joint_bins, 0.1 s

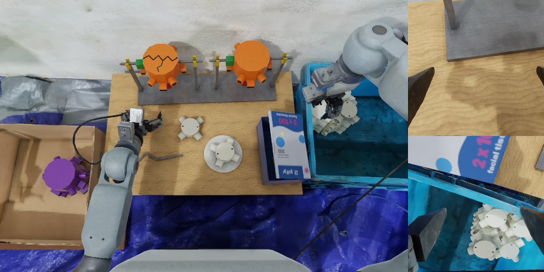R joints 38 31 -81 91 8 -12 -77, 472 -329 373, -2 0 -100, 95 31 -2, 79. L joints 72 -74 -25 -100 -15 35 -2, 532 224 205, 79 -9 -60, -11 -99 0, 101. Camera 143 1 1184, 28 1 -96, 0 -100 -2

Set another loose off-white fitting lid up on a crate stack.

127 133 129 137 129 123 129 199 128 128 128 128 128 128 128 255
